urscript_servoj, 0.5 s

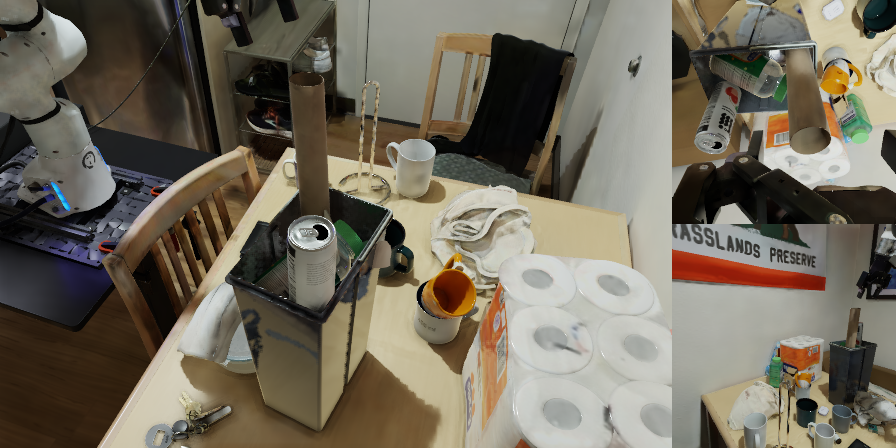R joints -2 -9 -9 -97 -5 111 3, 586 -133 591, 37 -13 -92, 24 97 -4, 88. Camera 871 -717 891, -23 68 -70, 95 33 1
servoj([-0.0346, -0.1562, -0.1500, -1.6878, -0.0851, 1.9400, 0.0457])
rq_move(0)

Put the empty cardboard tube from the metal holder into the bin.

halt
